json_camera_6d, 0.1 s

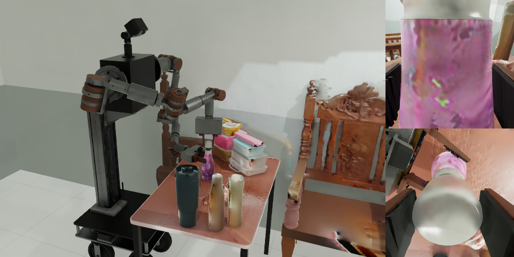R 87 80 1887, 0 94 34, 99 5 -14, 44. L 86 171 1923, 75 24 -61, -66 25 -71, 59. Camera 949, 0 -94 -34
{"right": {"position": [0.087, 0.080, 1.887], "rotation": [0.155, -0.333, 0.930, 0.988, 0.054, -0.145], "gripper": 0.044}, "left": {"position": [0.086, 0.171, 1.923], "rotation": [0.016, -0.936, -0.352, -0.660, 0.254, -0.707], "gripper": 0.059}}

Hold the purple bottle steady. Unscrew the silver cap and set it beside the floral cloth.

{"right": {"position": [0.088, 0.075, 1.886], "rotation": [0.157, -0.337, 0.928, 0.988, 0.054, -0.147], "gripper": 0.039}, "left": {"position": [0.086, 0.171, 1.923], "rotation": [0.016, -0.936, -0.352, -0.660, 0.255, -0.707], "gripper": 0.055}}
